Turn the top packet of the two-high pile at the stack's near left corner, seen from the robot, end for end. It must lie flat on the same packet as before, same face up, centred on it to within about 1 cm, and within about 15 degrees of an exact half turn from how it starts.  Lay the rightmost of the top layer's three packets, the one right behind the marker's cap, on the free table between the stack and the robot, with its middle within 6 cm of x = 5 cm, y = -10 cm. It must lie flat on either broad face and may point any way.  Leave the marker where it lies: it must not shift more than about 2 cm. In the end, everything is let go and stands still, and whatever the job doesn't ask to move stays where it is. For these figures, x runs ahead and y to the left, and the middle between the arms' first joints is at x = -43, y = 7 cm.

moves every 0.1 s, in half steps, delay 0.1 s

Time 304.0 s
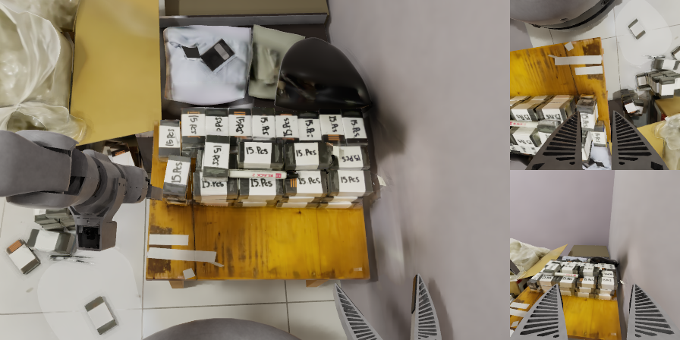C567 R567678277492535593599493512119e566630116 L470711319520595525402518509054e420574246

R483522554496498500460
R480522568498498498469
R487510545500498498492
R486510547498498498500
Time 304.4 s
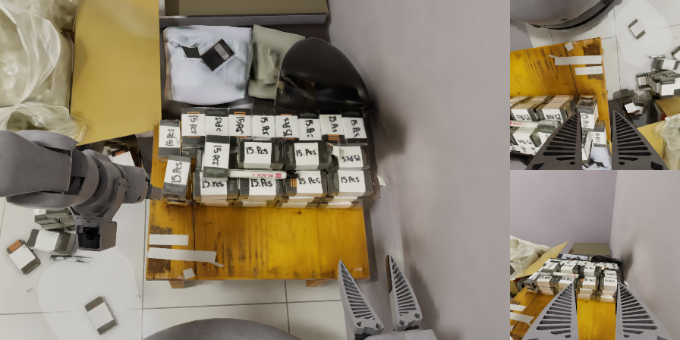C567 R564682287491537592599493513066e568643125 L470711319520595525402518509054e419574246

R481520558
R477520570498496498500
R487510545
R484510546498498498500
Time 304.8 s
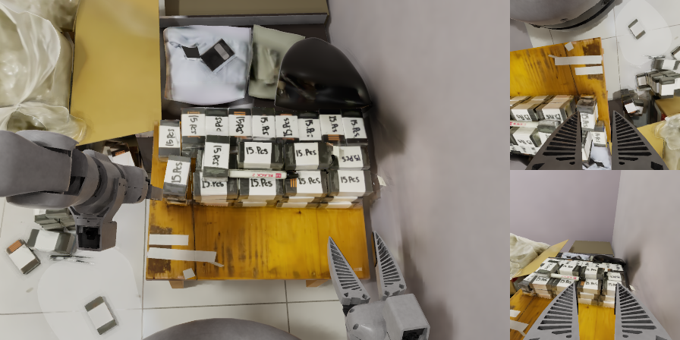C567 R561686298490539591599492515066e568656137 L470711319520595525402518509054e419574246

R479520558496498498500
R479518570496496498500
R488508547
R482508546498498498500
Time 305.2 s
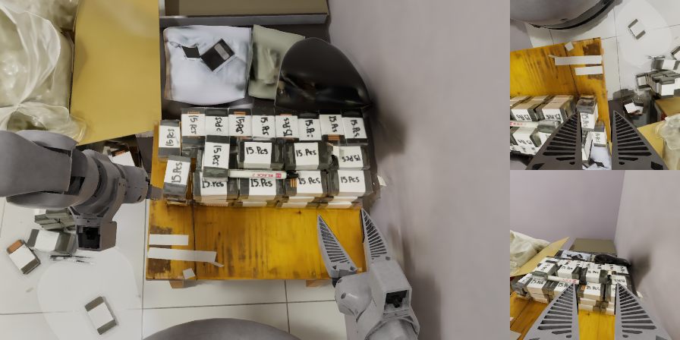C567 R558690308489542590598491516066e569665151 L470711319520595525402518509054e419574246

R475520555497496496500
R480518568497496496500
R488508545
R484508546497498496500
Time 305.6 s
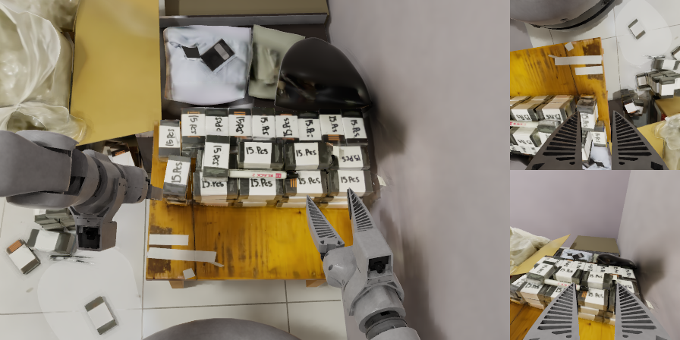C567 R555693319488544589598489519066e568671164 L470711319520595525402518509054e419574246

R477518558495496493500
R477514570495496493500
R488506547
R488504547498498496500
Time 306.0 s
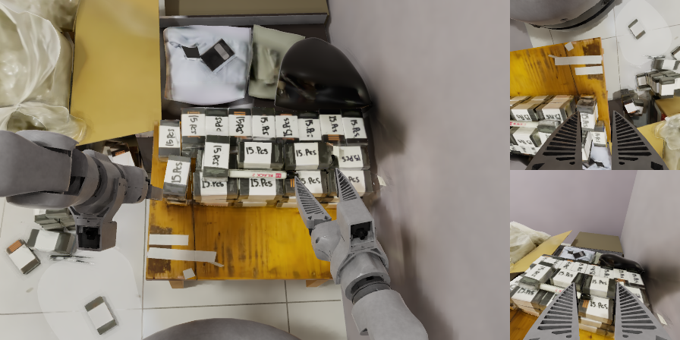C567 R551696329487548587597487521066e568674178 L470711319520595525402518509054e419574246

R479516558495496493500
R476516568493494491500
R486504547497496494500
R488502547497496494500
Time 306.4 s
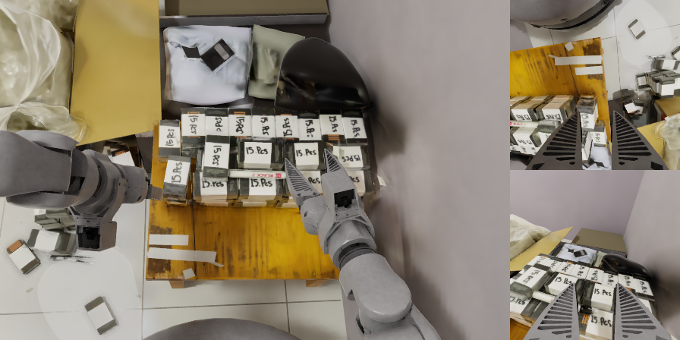C567 R547699340487551585595483525066e567674192 L470711319520595525402518509054e419574246

R479512558493496491500
R477512570493494489500
R486502547497496494500
R488500545495496489500
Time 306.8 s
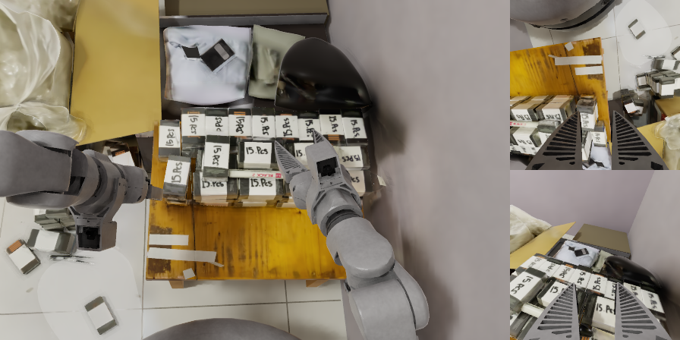C567 R543701350487556582594479529066e566672206 L470711319520595525402518509054e419574246

R477510558492492487500
R479506572492492485500
R490498547495496489500
R488496547492492487500
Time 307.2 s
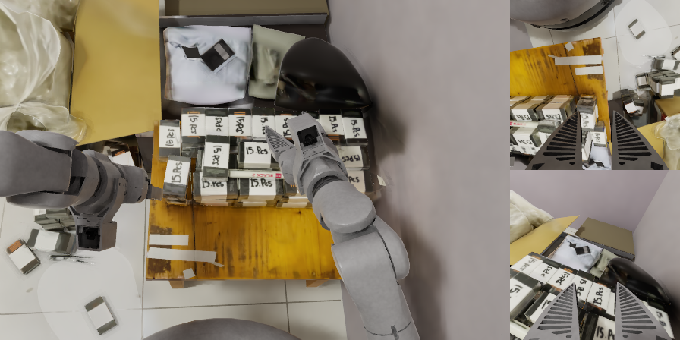C567 R539704360488561578590473535066e566668221 L470711319520595525402518509054e419574246

R479506558486488480500
R491494557490490481500
R494488552490488479500
R492494549485486474500
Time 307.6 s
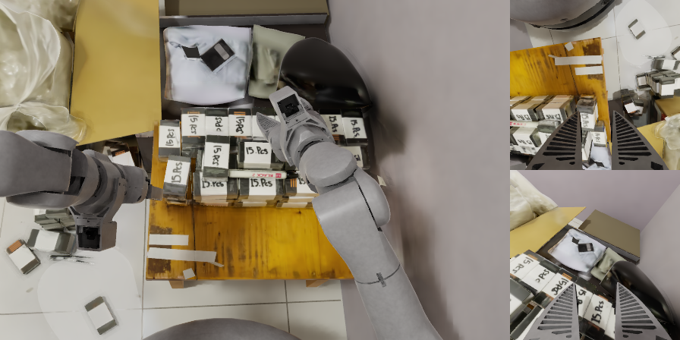C567 R533706369489570571582466547066e565658237 L470711319520595525402518509054e419574246

R501486544483484472500
R506480537485484472500
R515478528485484474500
R514480518483482474500
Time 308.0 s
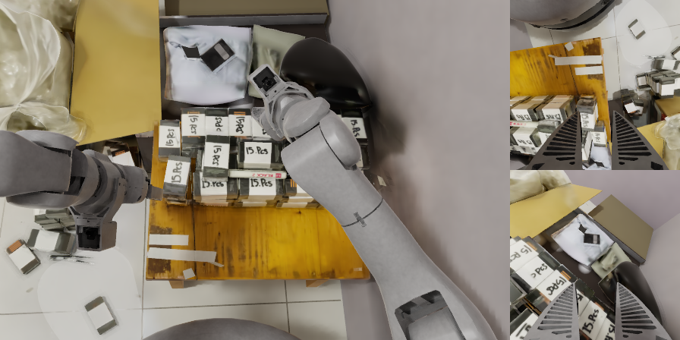C567 R532707374496581559566458562066e564644252 L470711319520595525402518509054e419574246

R517476512485482476500
R513474506485482476500
R515478496483480476500
R513476494485480478500
